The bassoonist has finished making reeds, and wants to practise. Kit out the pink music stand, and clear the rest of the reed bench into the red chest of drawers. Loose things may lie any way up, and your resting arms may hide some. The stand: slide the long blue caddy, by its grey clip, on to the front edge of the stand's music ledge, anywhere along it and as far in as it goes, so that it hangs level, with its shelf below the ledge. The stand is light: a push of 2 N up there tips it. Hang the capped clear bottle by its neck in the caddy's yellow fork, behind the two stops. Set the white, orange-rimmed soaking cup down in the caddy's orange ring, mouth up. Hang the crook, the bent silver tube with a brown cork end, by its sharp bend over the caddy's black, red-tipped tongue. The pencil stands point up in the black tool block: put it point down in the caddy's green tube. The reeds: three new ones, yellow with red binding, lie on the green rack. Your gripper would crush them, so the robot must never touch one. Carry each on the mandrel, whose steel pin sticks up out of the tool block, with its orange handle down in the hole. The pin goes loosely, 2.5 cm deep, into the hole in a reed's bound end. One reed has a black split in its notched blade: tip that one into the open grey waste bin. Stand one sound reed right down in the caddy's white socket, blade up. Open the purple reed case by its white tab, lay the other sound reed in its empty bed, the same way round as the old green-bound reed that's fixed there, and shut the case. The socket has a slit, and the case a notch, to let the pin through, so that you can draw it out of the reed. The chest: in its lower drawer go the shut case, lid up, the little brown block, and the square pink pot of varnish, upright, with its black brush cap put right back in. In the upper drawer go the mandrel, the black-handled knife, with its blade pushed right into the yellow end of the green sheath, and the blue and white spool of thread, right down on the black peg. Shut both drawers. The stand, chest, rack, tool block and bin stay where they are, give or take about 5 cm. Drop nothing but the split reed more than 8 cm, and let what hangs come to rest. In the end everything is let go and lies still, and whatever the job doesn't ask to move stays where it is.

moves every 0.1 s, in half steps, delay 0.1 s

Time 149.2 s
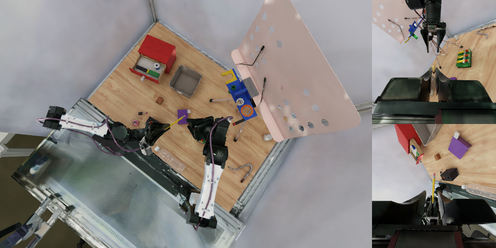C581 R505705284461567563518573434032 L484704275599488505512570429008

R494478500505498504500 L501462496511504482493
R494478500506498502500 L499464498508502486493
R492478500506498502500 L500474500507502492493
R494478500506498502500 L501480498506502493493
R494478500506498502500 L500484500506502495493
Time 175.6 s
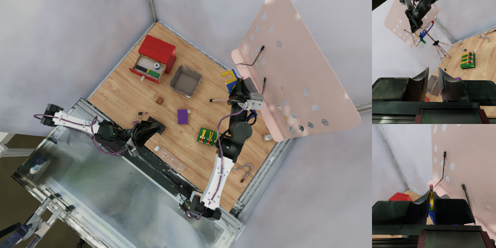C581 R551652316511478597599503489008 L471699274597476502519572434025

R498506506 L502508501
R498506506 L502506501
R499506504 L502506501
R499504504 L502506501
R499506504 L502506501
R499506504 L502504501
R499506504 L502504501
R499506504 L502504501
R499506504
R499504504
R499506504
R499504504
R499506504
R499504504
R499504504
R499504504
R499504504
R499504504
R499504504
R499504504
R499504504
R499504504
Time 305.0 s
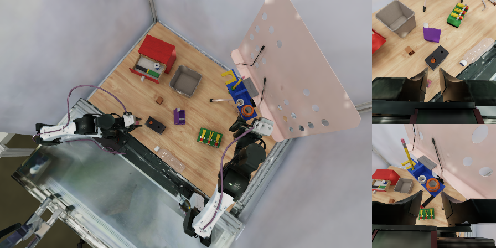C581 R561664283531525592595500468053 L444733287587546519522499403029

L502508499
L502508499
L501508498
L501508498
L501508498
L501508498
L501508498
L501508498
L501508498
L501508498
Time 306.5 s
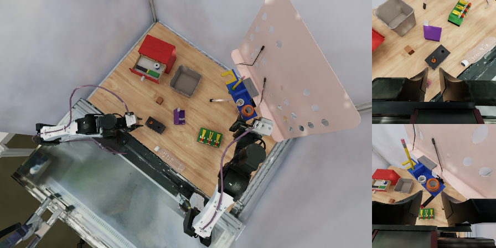C581 R561664283531525592595500468053 L445734287586548520523499403029

L515510504
L527516508
L534522512
L527512508
L527502506500502494500
L526496503502504492500
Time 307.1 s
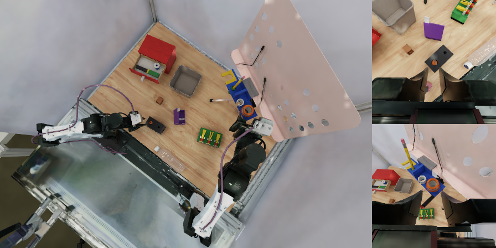C581 R561664283531525592595500468053 L448739289584550521525499403029

L526500505502504494500
L522504504
L520502504
L520500504504504495500
L520500502504504495500
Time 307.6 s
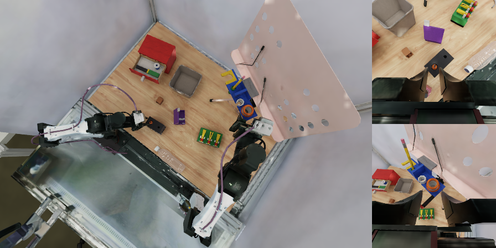C581 R561664283531525592595500468053 L452740290585549521525498403029

L516500503
L510498501
L506494500
L504494499
L502496499
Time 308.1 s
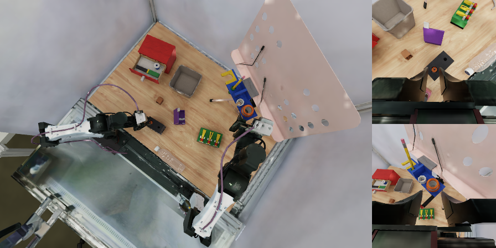C581 R561664283531525592595500468053 L454741290585548521525498403029

hold
hold
hold
L501498498502502501471
L501498498502502501471
L501498498502502501483
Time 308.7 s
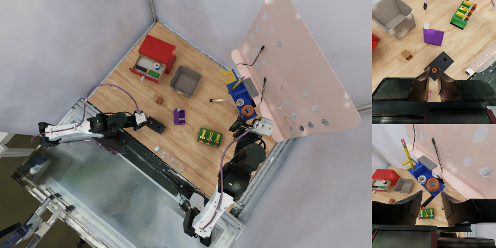C581 R561664283531525592595500468053 L454740290586547520524498403011

hold
hold
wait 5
R480488505500494500490 L500480500
R460474509499488498490 L500460500
R433476509497478497493 L500432500
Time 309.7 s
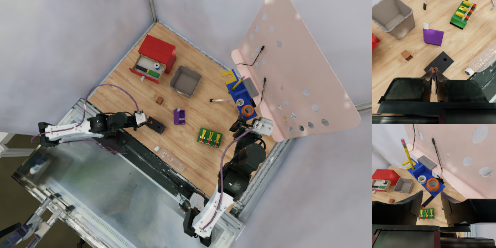C581 R560664283531525592595500468047 L454740290586548520524499403004

R411484513495470496500 L500410500
R403506511490468497500 L498408499
R401518504489466495500 L496420501
R399518497490466493500 L496430501
R398518491492466491500 L494436500
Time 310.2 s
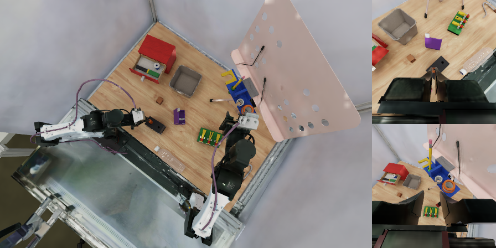C581 R546662287517527595599498483043 L455727290586547520523499403004

R398528485492464493500 L498440499498498499496
R399536481492464493500 L501442498496498499496
R403538482492466493500 L502446499495498496496
R404542480494464492500 L515450498487496494496
R406544479494464492500 L526454497482494491496
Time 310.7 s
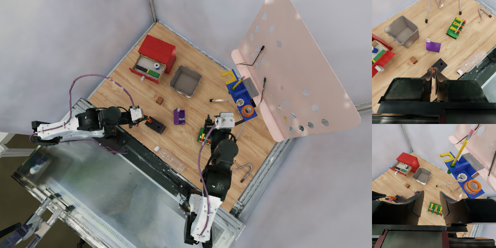C581 R527668286498532595600495504043 L455717290586547520523499403004

R413544479496466493500 L535456494477492487496
R414540479500466492500 L541454495473490484496
R417542478502466492500 L545444495473490479496
R419542476504468493500 L549434496472490473496
R426546476504470493500 L551430498473490471496
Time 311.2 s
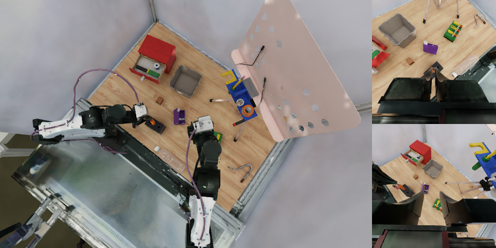C581 R511679281481538591597494523043 L461715290585549517526489404004

R430548477506470493500 L551430498473490471496
R435554479506472493500 L549432498474490474496
R444560479508474494500 L553424497473490471496
R447562480508476494500 L555422497471488471496
R461546484509480496500 L547430497474490474496
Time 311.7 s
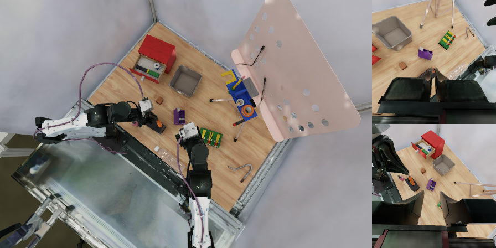C581 R500693276469540586592492538043 L469710289587546515529475408004

R468544489509484496500 L551426498471490471496
R476544491511488499500 L553424497469490470496
R479538494509490498500 L547428497475492472496
R482518497509490498500 L548426499475490472496
R487494502511492499500 L544428498474490474496
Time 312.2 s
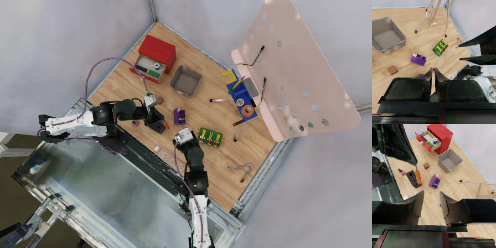C581 R496704273464541584590491542043 L477705289590541514532461414004

R487488502509492498500 L544426498476492474496
R488494499506494500500 L540430497478492475496
R488498497504494499500 L533436495480494475496
R488498497504494499500 L528438496481496478496
R488498497504494499500 L526440497485496479496
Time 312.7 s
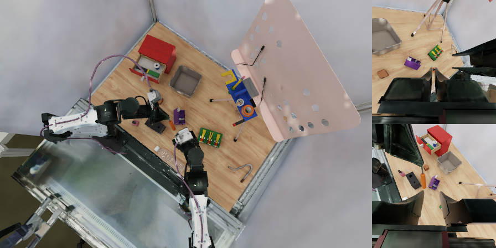C581 R496703274464539585590490543043 L484701290592537515533450420004

R489500495502494499500 L526440497485496479496
R489500495502494499500 L524442495487496480496
R489500495502494499500 L524442497487496480496
R489500495502494499500 L520444497489496482496
R489500495502494499500 L513448498492498483496
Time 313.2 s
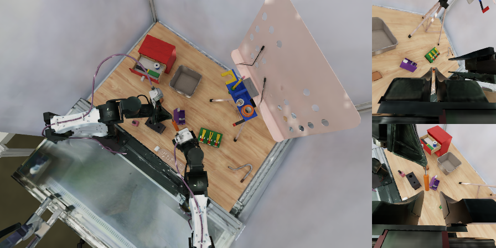C581 R496703274464538585590490543043 L487698290593535515533444424004

R489500495502494499500 L509452496494498484496
R489500495502494499500 L507454496496500486496
R492502498 L507456496496500486496
R496502499 L507456496496500486496
L506458495496500486496
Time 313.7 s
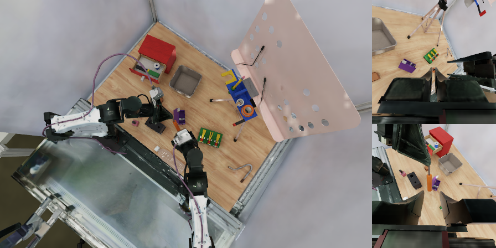C581 R495703273462538584589489545043 L488697290593534515533443425004

L506458495496500486496
L506458495496500486496
L506458495496500486496
L506458495496500486496
L505460497496500486496
L503468497497500489496
L501480498498500493496
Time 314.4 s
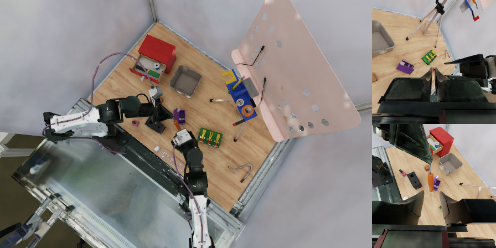C581 R495703273462538584589489545043 L488694290594530515531441426004

L499490498
L499492498
L496492499
L496492499
L496492499
L496492499
L496492499
L496492499
L496492499
L496492499
L498494499
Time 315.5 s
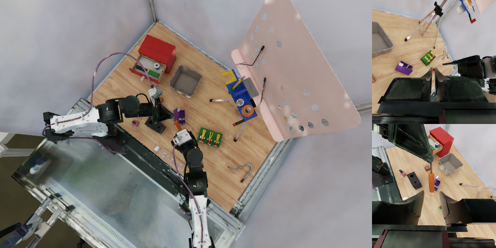C581 R495703273462538584589489545043 L489693290595529514530439426004

L498494499
hold
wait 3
R491506516
R485510529
R481512538
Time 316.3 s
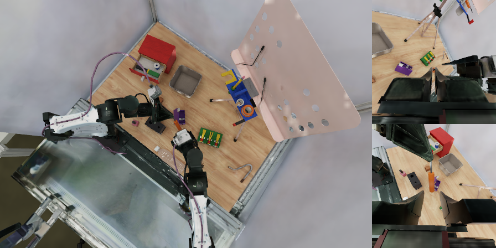C581 R494703274461537584588489546043 L488692290595528514529439426004

R490514535
R495510532
R497502530502508501500
R497500530502508501500
R497504530499508502500
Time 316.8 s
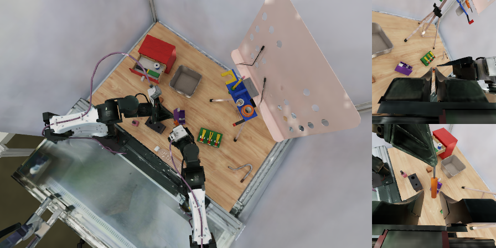C581 R490705278459538583587488548043 L488692290595528514529439426004

R500504529499508502500
R500502529499508502500
R498500529501508502500
R501496525501508502500
R503492520501508502500
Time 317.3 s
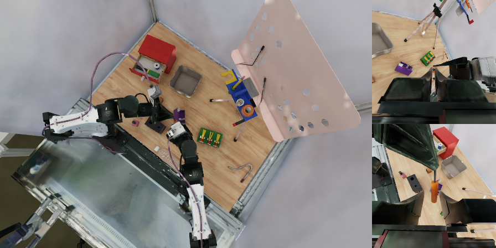C581 R489708281459538583587488549043 L488692290595528514529439426004

R506492516501508502500
R506492514499508504500
R504492514499508504500
R504494514499508504500
R507492512499508502500
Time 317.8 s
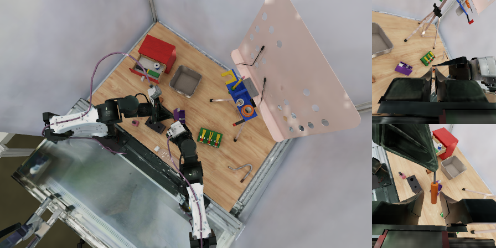C581 R489708281459538583587488548043 L488692290595528514529439426004

R507492512499508502500
R507492512499508502500
R505492512499508502500
R505492512499508502500
R505492512499506502500
R507492512499506502500
R507492512499506502500
R505492512499506502500
R505492512499506502500
R507492512499506502500
R507492512499506502500
R507492512499506502500
R505492512499506502500
R507492512499506502500
R505490512501506502500
R505488510501506502500
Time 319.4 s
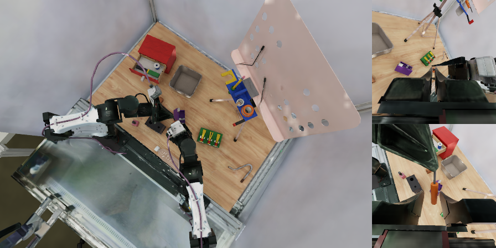C581 R489708282459539583587488548043 L488692290595528514529439426004

R505486510501506502500
R505486510501506502500
R505486510501506502500
R505486510501506502500
R505486510501506502500
R506486508501506502500
R505488506
R503494503
hold
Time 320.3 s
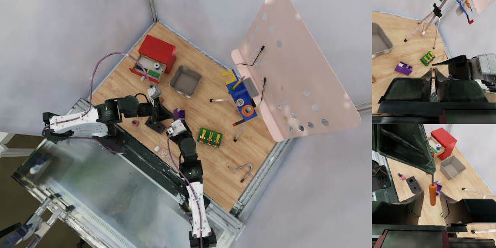C581 R489707283461538584588489546043 L488692290595528514529439426004

hold
hold
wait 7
R500500500500500500460
R500500500500500500460
R500500500500500500471
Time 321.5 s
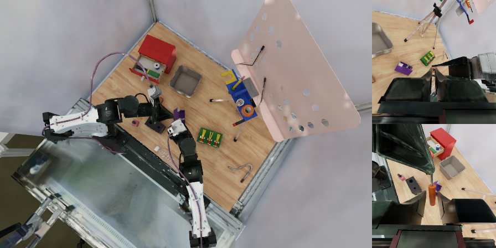C581 R489707283462538584589489545024 L488692289595528514529439426004

R498500499500498500484
R498500499500498500484
R498500499500498500484
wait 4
L500500500500500500518
L500500500500500500518
L500500500500500500516
hold
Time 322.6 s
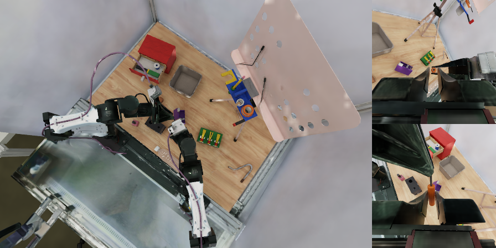C581 R490707283462538584589489545018 L488692289595528514529439426021

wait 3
L484496497
L468490495
L440482491
L418480488
L431492492
R514518481492508500490 L458510494499502510500
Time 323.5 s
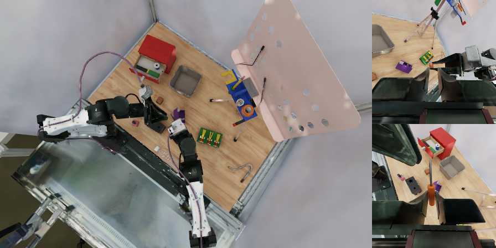C581 R489707283462538584589489545018 L480686288596524515527439426021

R527536466481516501490 L487528500498500514500
R540556447471524500490 L500536506498500514500
R551574434464530502490 L502530507499500512500
R547576439465528500490 L500522506500500508500
R552592436460530501490 L500520506500500508500
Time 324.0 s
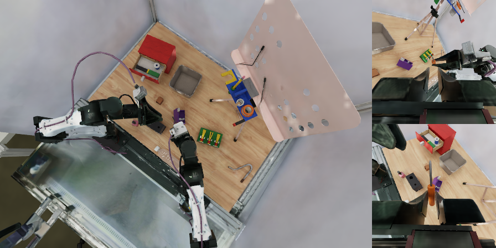C581 R492709278466543583591493541018 L477686287596526514527439426021

R555600435456532500490 L500520506500500506500
R551594440460530501490 L502518507500500506500
R553592434458532500490 L502518507500500506500
R554590430458534500490 L502518507500500506500
R550584436461530499490 L502518507500500506500
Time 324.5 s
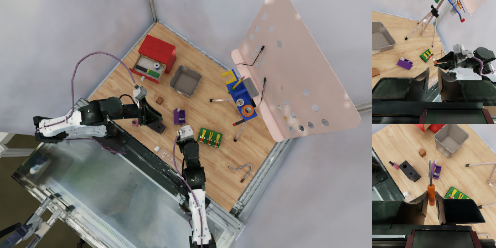C581 R500720269477559577596501528018 L477686286596526514527439426021

R552590430459532498490 L502518507500500506500
R553594426457532498490 L503518505
R547586431461530497490 L501516502
R551588425459530498490 L500512500
R552588422459532498490 L500508500
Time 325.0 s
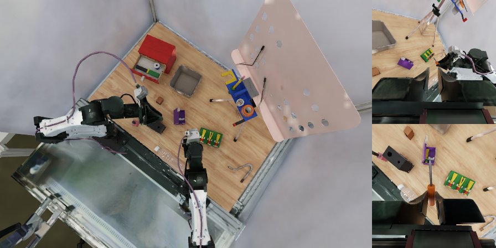C581 R507730261486572568599505514018 L477687287595528514529439426021

R546582428461528497490 L499508502
R546586420459530498490 L500508500
R547586418457530498490 L499508502
R545580424461528499490 L499508502
R547584418457530498490 L500508500
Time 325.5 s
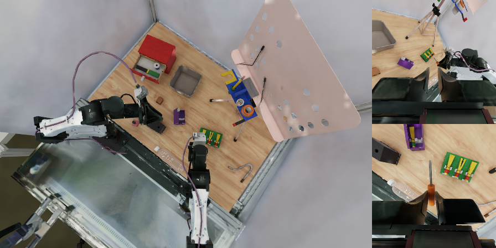C581 R515740252495583556600507499018 L477687287595528514529439426021

R546588415455530497490 L500508500
R540582420457526498490 L500508500
R542588414455528497490 L500508500
R540584412454528499490 L500508500
R537580415457526498490 L500508500
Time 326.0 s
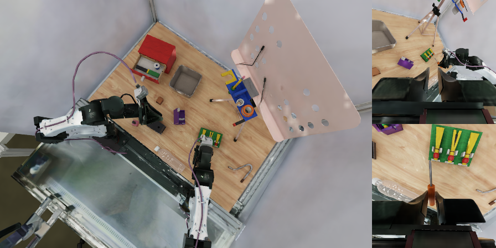C581 R521748244501590544599506486018 L477687287595528514529439426021

R532578432461522499490 L500508500
R525572451467516499490 L500506500
R521568463471514498490 L500506500
R519556477480510496490 L500506500
R517540486485508496490 L500506500
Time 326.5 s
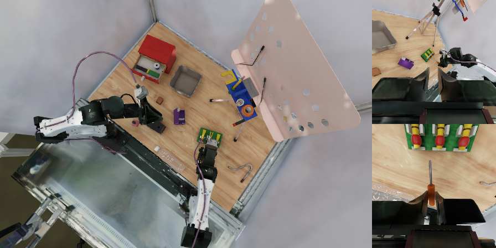C581 R526758239503595530597505476018 L477687287595528514529439426021

R514532489488506497490 L500506500
R513526485488506497490 L500506500
R512522487489506495490 L500506500
R513518491491506495490 L500506500
R512516493489506495490 L500506500
